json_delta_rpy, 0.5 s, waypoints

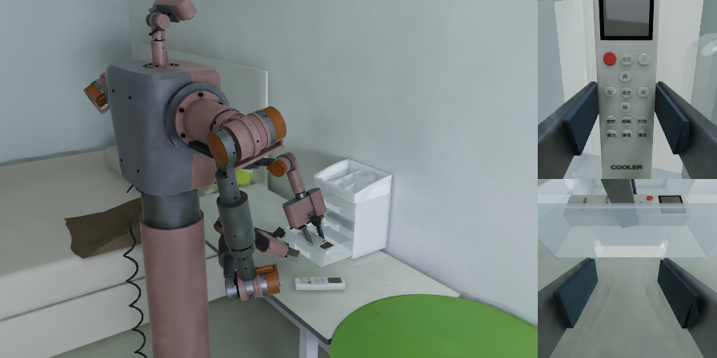R 391 -42 41, 86 -3 -50, -3 -100 0, 52. L 497 -45 50, 21 -26 -94, -97 3 -22, 43. Camera -546 -1219 837, 55 76 -34, 81 -59 0

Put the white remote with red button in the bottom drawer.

{"right": {"position": {"x": 2.5, "y": -2.0, "z": -0.3}, "rotation": {"roll": 0.3, "pitch": 0.1, "yaw": -0.5}}, "left": {"position": {"x": 2.6, "y": -0.5, "z": -12.2}, "rotation": {"roll": -0.3, "pitch": -0.1, "yaw": 0.3}, "grip": 0.69}}
